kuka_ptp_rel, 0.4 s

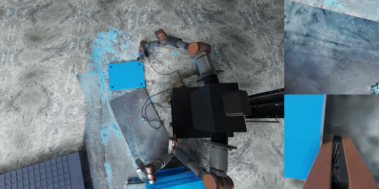R joints -63 42 40 -24 88 51 -38, 427 -726 22, 0 -2 -100, 20 -98 2, 0. L joints -115 -107 75 -120 23 121 -24, 467 440 360, 29 -1 -96, 58 -80 19, 72. Camera 444 62 1497, -1 -21 -98, -100 3 0

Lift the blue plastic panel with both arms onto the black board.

R: PTP_REL {A1 -0.63, A2 -0.49, A3 -0.47, A4 -1.72, A5 -0.04, A6 -0.34, A7 1.49}
L: GRIP(71.2)
